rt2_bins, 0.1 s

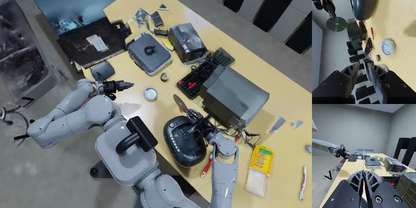R 338 25 265, -2 98 -17, 100 3 4, 2. L 210 360 174, 90 -38 -22, -12 27 -95, 22. Camera -5 -173 1262, 22 30 -93, 81 -59 0

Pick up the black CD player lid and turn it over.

0 123 114 126 123 94 133 255 117 145 122 126 137 136 180
